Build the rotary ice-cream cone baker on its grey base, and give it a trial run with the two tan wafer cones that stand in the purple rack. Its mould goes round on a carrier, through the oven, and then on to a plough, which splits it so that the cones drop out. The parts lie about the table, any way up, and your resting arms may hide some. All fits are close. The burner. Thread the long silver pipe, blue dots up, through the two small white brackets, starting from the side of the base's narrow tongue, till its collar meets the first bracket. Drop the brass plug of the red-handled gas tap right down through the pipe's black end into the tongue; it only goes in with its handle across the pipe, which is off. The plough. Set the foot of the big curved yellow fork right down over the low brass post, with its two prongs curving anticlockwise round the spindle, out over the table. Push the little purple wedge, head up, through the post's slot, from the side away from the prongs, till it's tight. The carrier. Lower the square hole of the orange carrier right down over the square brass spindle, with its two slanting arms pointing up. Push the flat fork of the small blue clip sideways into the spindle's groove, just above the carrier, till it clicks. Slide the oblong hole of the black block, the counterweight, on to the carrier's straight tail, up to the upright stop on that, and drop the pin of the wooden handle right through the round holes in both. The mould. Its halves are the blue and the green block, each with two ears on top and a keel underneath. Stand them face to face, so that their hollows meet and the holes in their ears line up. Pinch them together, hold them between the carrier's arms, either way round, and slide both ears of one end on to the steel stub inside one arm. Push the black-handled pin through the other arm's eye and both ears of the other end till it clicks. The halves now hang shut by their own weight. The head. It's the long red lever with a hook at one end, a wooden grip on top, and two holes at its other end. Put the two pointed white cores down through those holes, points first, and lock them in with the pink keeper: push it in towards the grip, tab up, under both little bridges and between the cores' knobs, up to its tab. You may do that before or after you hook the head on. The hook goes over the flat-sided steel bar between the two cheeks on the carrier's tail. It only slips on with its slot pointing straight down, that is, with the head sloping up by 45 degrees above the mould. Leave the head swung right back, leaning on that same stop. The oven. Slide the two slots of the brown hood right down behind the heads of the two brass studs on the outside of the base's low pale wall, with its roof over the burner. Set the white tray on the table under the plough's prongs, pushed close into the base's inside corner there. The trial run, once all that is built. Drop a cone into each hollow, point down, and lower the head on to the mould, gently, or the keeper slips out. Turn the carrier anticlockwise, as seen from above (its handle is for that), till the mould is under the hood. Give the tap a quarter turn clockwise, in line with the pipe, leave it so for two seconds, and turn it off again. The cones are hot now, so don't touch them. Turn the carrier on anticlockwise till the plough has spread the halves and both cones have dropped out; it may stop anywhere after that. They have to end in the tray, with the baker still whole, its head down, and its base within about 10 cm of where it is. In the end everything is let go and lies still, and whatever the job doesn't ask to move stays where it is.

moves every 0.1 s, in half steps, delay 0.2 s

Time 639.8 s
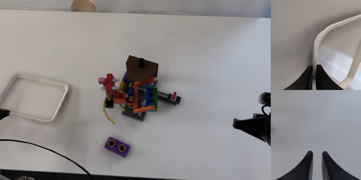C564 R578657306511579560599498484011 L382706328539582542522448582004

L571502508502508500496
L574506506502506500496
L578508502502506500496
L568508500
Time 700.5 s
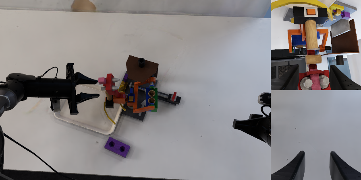C564 R578658306513581558599497483032 L465678337585549519484490598041

R494490502 L537528512
R494490502 L529526513
R494490502 L521522511
R494490502 L513516509
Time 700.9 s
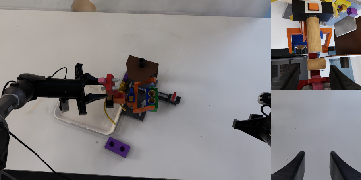C564 R578658306513581558599497483032 L472681338586548518485490598041

R494490502 L508512508
R494490502 L502510506502496502494
R494490502 L498508506502496502494
R496492502 L496506504502498502488
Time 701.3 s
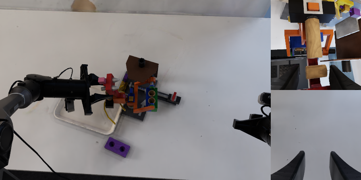C564 R578658306513580558599497483032 L474682338586548518485490598038

R496492504 L496506502502498502488
R496492504 L496506502502498502488
R496494502 L496506502500498504488
R496494502 L496506502500498504494
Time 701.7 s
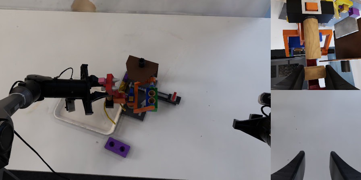C564 R578658306512580558599497483032 L474682339586548519484490598028

R496492502 L496506502500498504494
R496494502 L500502502500498506494
R496494502 L506500502500500506504
R496494502 L514496501501500510500
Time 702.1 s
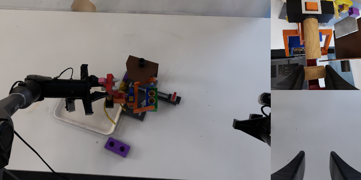C564 R578658306512580559599497483032 L474682339586548519484490598028

R496494502 L522492501503500514500
R496494502 L530492500503500518500
R498494502 L534494500503498520500
R498496502 L538500502503498522500
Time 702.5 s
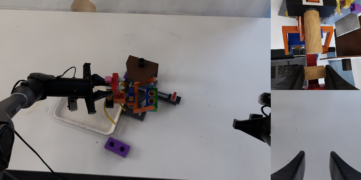C564 R578658306512580559599497483032 L478680339584550519484490598028

L538506502503498522500
L536510502501498522500
L532514502501498522500
L530518504503496522500
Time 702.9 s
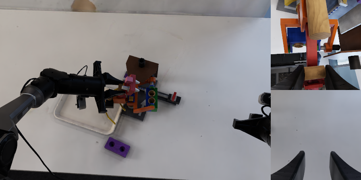C564 R578657306512580559599498483032 L487679338580557518486488598028

L530520504503496520500
L518518505501498516500
L514518505501498514500
L512518505501498512500
